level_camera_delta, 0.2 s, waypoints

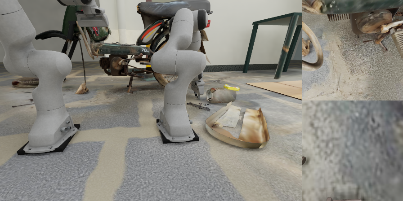R 411 380 1153, 14 99 -1, 7 -2 -100, 47. L -388 -119 1061, 1 95 32, 100 0 -4, 16. Camera 403, 0 35 94, 100 0 0

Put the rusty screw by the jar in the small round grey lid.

R507509508502499500499 L500500500500500500502
